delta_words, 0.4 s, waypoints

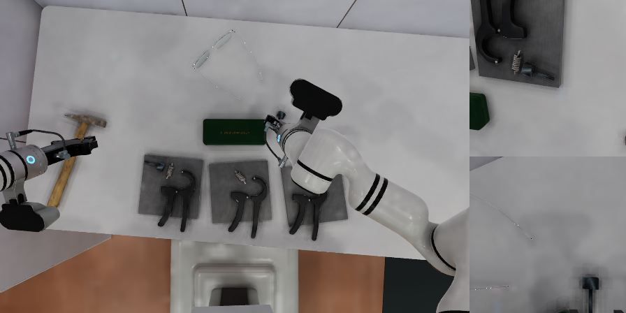R 105 789 124, -3 94 33, 89 18 -42, 35. L -306 717 77, 33 88 34, -94 33 6, 0. Camera 868, 0 100 6, 100 0 0

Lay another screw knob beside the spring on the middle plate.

R right 7 down 2 away 1 tipnear 1 cw 2 open 1 L right 0
